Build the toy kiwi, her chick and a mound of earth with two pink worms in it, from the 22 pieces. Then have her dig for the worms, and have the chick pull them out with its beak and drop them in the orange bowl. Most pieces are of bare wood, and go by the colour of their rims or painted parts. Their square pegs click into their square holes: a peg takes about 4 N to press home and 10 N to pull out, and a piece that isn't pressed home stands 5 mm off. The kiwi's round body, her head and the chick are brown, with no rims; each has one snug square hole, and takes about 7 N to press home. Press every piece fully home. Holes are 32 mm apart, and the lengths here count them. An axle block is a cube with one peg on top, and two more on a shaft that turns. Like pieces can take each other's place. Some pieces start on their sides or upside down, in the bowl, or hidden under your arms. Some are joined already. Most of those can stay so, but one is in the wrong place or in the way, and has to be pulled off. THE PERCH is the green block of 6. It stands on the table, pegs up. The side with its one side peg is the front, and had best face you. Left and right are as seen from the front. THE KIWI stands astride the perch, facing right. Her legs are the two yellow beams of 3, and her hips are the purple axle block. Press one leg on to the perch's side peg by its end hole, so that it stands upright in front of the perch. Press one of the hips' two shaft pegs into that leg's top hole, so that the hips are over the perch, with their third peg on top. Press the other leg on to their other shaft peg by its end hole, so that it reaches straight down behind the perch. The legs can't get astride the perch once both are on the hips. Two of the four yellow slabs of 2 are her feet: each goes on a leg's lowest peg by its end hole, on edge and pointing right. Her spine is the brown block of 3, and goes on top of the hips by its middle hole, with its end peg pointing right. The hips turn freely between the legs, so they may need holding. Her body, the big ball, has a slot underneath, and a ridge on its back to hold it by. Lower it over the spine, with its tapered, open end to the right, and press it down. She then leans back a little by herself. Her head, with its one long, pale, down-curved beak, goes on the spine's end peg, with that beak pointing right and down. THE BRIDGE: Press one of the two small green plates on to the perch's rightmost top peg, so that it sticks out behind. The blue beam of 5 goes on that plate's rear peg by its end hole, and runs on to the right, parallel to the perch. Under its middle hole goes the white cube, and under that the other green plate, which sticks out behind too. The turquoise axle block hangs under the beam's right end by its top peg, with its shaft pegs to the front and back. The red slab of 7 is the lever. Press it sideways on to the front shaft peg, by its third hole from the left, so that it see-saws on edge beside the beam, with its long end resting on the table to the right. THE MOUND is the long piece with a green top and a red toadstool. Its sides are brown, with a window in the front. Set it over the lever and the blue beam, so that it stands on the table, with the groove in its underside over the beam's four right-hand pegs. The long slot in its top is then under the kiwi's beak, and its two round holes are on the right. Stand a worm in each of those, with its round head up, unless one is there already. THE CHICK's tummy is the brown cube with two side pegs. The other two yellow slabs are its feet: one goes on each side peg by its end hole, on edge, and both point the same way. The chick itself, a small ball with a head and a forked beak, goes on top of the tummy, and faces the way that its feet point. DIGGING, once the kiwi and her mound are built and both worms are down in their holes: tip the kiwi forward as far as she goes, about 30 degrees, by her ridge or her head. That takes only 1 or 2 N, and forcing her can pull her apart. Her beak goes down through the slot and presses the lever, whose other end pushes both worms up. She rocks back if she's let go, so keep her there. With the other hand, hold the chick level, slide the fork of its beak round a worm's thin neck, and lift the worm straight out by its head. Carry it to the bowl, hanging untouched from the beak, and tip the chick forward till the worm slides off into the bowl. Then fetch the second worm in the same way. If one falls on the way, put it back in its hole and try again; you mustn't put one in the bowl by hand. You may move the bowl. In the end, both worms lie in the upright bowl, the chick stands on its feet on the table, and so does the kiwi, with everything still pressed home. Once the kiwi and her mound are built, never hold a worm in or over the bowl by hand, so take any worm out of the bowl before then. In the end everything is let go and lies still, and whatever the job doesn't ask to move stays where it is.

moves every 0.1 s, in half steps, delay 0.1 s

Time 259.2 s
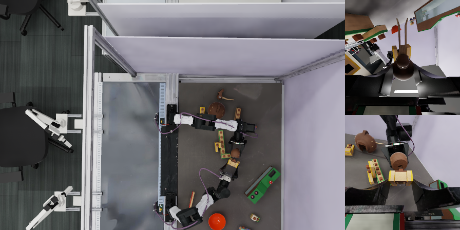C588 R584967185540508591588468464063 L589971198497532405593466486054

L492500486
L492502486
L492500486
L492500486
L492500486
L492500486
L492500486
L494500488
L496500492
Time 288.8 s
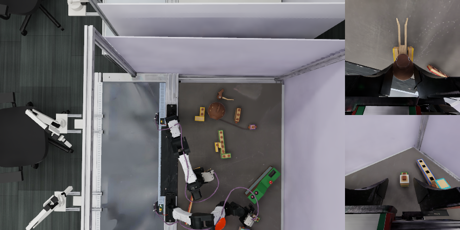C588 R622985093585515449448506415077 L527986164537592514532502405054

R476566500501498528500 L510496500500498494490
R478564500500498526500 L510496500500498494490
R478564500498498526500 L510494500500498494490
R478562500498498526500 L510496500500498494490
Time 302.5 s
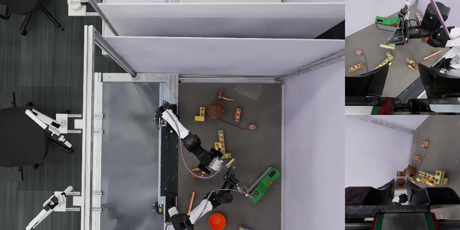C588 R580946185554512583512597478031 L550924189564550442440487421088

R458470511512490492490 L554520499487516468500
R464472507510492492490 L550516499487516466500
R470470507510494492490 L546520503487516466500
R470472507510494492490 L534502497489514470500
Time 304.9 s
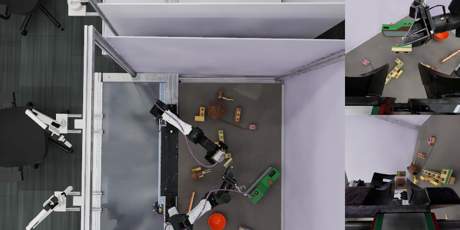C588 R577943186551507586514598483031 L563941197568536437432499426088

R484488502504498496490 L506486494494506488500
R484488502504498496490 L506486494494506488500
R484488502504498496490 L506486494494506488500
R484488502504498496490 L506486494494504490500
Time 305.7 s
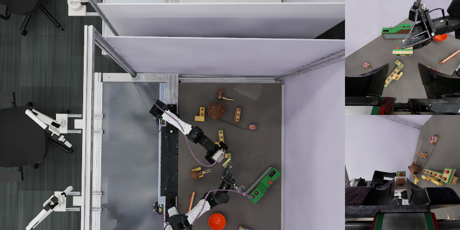C588 R575941186550505587517597485031 L563940197568532434431500428088

L502496498
R500504500 L504496498
L502496498
L502496498
L502496498
L502496498
L502496498
L508496494498502496500
L512496492498502494500
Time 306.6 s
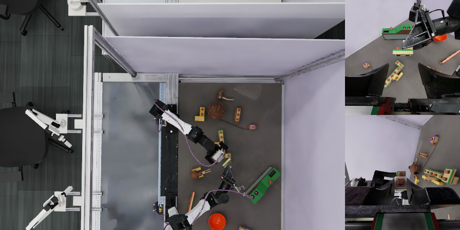C588 R574941186550505587517597485031 L563940197569531434431500428088

L514498490496500492500
L514502490498500494500
L512506492
L510504492
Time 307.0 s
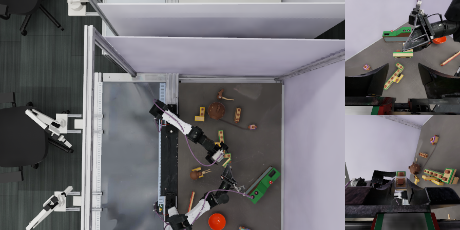C588 R574941186550505587517597485031 L564939196569527433430501428088

L512508492
L512512490
L516514486
L518514484
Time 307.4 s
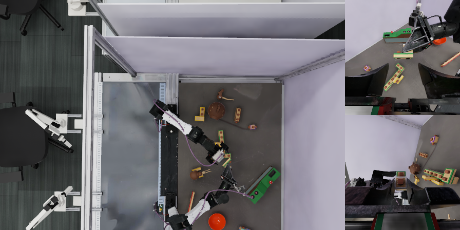C588 R574941186550505587517597485031 L565939195569526433430502428088

L520514482
L522510482
L520504484
L520500484
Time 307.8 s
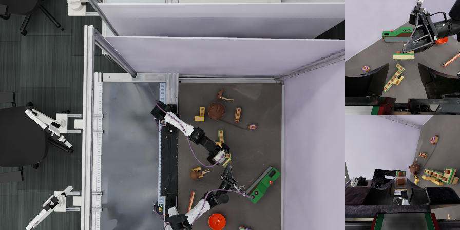C588 R574941186550505587517597485031 L567941194569528433430501428088

L520498482
L522496480
L524494478
L524492478
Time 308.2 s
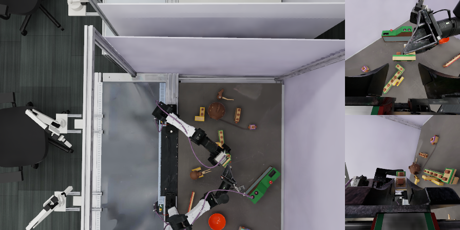C588 R574941186550505587517597485031 L569944193569529434430501428088

L524486476
L523482474496500494500
L520478476496500494500
L516478480496500494500
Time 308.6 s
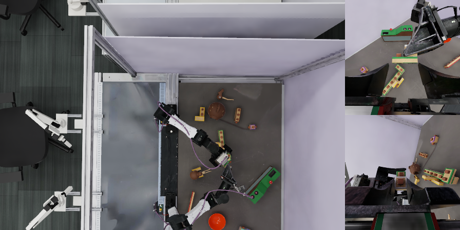C588 R574941186550505587517597485031 L571945191569530434430501428088

L512476482496500494500
L510476484496500494500
L510478484
L510480484
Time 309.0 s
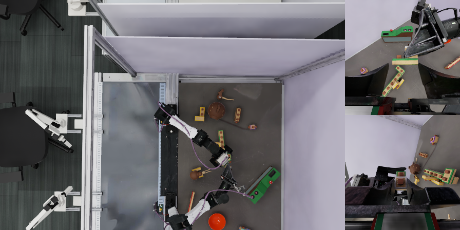C588 R574941186550505587517597485031 L571945191569529433430501428088

L508482486
L508482486
L508482486
L508482486
L508482486
L508482486
L508482486
L508484486
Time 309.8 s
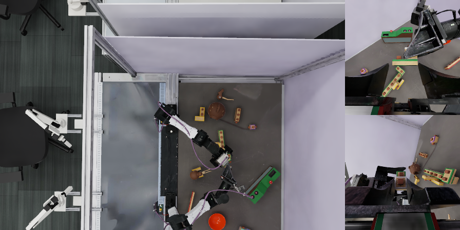C588 R574941186550505587517597485031 L571944190569528433430501429088

L506490492
L504496498
hold
L502500500500498500460
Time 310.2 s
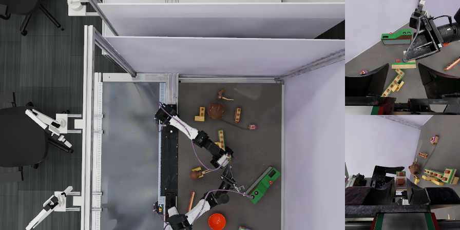C588 R574941186550505587517597485031 L572943189569527432430502429088

L502500500500498500460
L502500500500498500460
L504500502500498500460
L502500502500498500460
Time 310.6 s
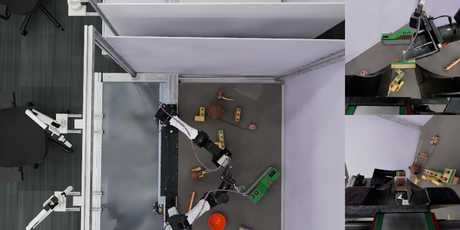C588 R575941186550505586516597485031 L572943189569527433430502429063

L502500502500498502460
hold
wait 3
R500500500500500500536
R498500498500500500536
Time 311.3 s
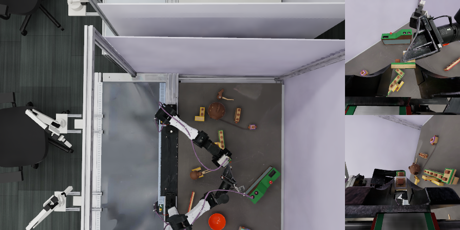C588 R575941186550505586516598485031 L572943189569527433430502429063

R498500498500500500533
hold
hold
L498504500
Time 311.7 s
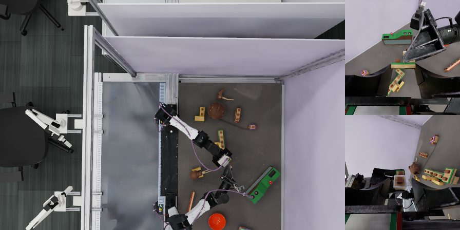C588 R574941186550505587516598485066 L572942189570527433431502428063

R498498492 L498504500
R496496486
R489494472
R487486460
R499472450496506496500
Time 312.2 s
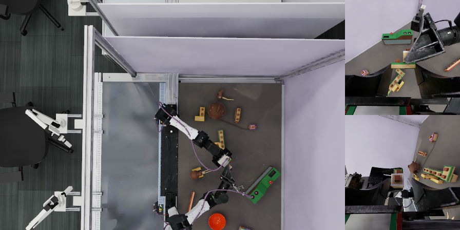C588 R572943185549506587515598485066 L572942189570527433431502428063

R519464440494510494500
R545458443486516494500
R565456449482518494500
R563452463482516492500
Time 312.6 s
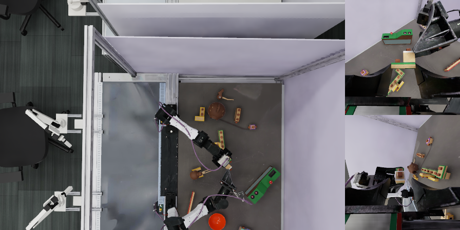C588 R576939177554509584514597481066 L572942189570527433431501428063

R569450463480518492500 L500502500
R573462459476520496500 L502504498
R575470457476522498500 L502504498
R583472446472526501500 L512510488502496502490
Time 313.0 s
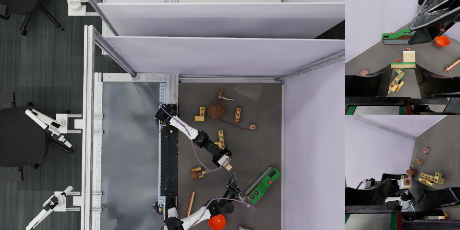C588 R583930174558511581518595475066 L572942189570527433431501428063

R581482438470526505500 L520516480502494506490
R571490443472524505500 L522516476502494506490
R569498435470524505500 L531520463500490508490
R567510431468524507500 L541524455500486508490
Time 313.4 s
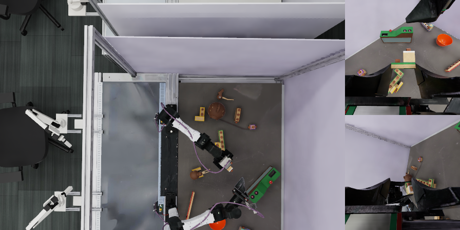C588 R593924166567518572516591463066 L575947186569532435432500427063

R565512435468522507500 L541524451500484508490
R567522427468524507500 L543534449500482508490
R563532423466522507500 L543536449500480508490
R564538419466522507500 L547534445500478506490
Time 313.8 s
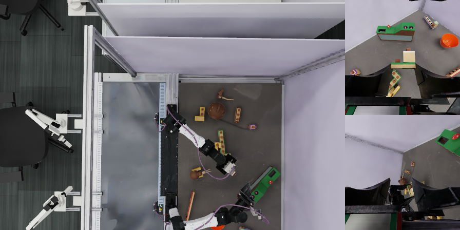C588 R601924158572528563510586451066 L580955178570539441437497423063

R566542411464522507500 L545538441500478506490
R564544409464522507500 L539544443500478504490
R562544407462520507500 L537546445500478504490
R545534429470516505500 L529526463498482500490
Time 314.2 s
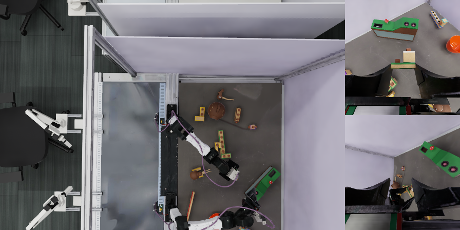C588 R609929148576537554503580440066 L584964169572545447442497418063

R541534427470514505500 L529526463498482498490
R536536421468514507500 L525528462498480498490
R544536407466516507500 L529536449498480498490
R538530421472514505500 L521530458498484498490
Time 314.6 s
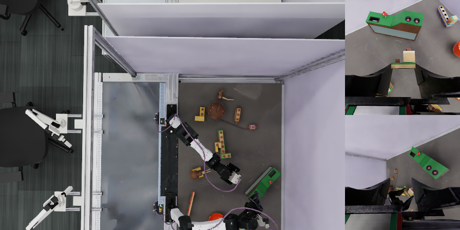C588 R614934139578545544498572431066 L587972163574548453448497414063

R530538417472512509500 L517538464500484498490
R526538415470512511500 L517538466500482496490
R532538405466512511500 L521544454498480496490
R526530419472512509500 L515534464498484496490
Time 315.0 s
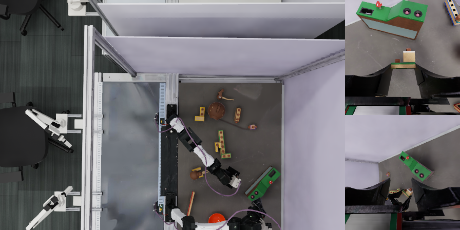C588 R619938129578552535492564424066 L589981157576551459454498411063

R518536416470510511500 L511536470500486496490
R514540414470510513500 L512530476500484494490
R516540400466510515500 L515530470498482494490
R514532414472510513500 L511522474498486494490
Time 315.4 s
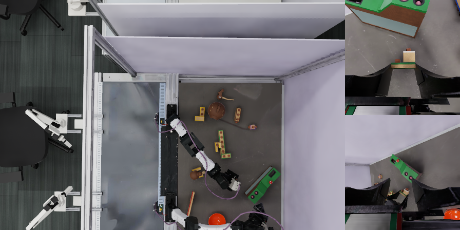C588 R622943118577559525486554417066 L589990152578552465459500409063

R508540412472508515500 L506520482498488496490
R502546414472506517500 L508512488498490494490
R504550406470506517500 L512506488498490492490
R504560398470508519500 L510502488498492494490
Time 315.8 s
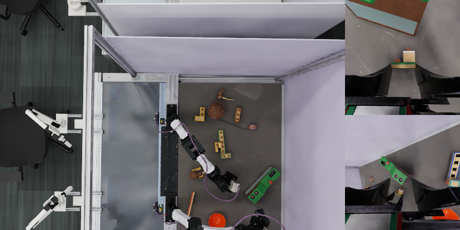C588 R623948109574565517481545413066 L589995150578553467461500408063

R500568398470508519500 L508500490498494494490
R498568404470506519500 L506492494498494494490
R496570412472504519500 L508490496498494494490
R496576414474504516500 L508488496498496494490
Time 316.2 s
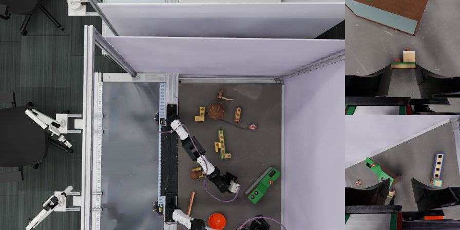C588 R624957097570571508476534409066 L589997149579553469463501407063

R494578416476504516500 L508488496498496494490
R490584416476504518500 L506490496498496494490
R488592414476504518500 L506490496498496494490
R488598416476502520500 L506490496498496494490
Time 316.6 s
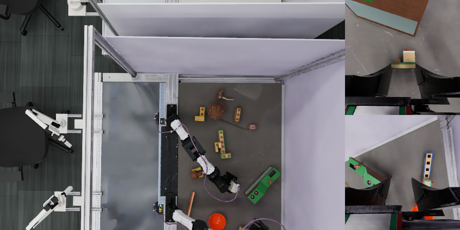C588 R623966087565576501473524407066 L589996149579552469463501407063

R484600416476502520500 L506492496498496496490
R482596416478502518500 L506492496
R480590420478502518500 L506492496
R485568436482502514500 L506494498
